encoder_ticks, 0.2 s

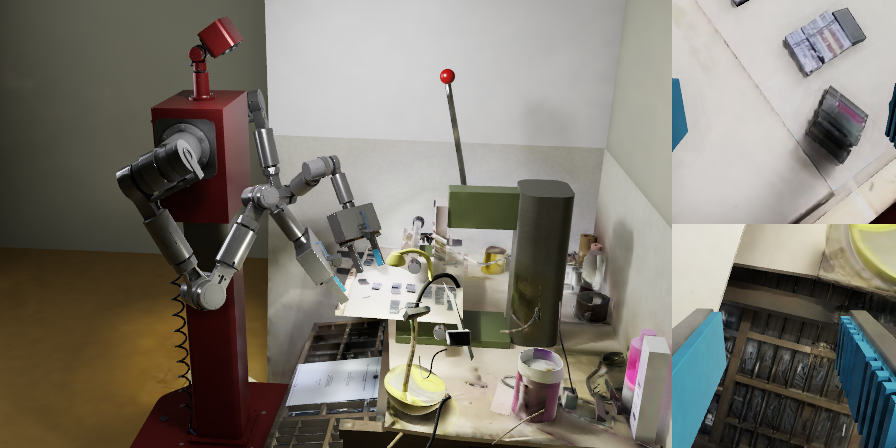R joints 117 -92 46 118 -1 -110 -147, 374 -221 91, 54 12 -83, 20 -98 -1, 41. L joints -104 -104 141 -104 3 92 -13, 428 58 49, 38 -37 -85, -64 -77 4, 74. Camera 522 -1776 837, -10 93 -34, 99 10 0
3378,996,2576,3386,2036,796,375,41,870,864,3650,866,2078,3093,1905,74

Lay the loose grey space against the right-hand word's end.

3378,996,2576,3386,2036,796,375,40,910,822,3650,933,2082,2956,2016,74
